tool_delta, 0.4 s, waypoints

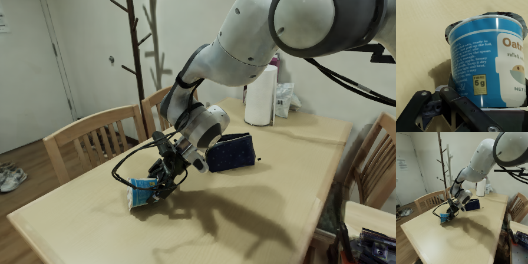R -168 508 574, -69 66 -28, -37 1 93, 71. Camera 538, -1 46 89, 100 2 0

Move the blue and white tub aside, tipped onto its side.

R501501502500501500516
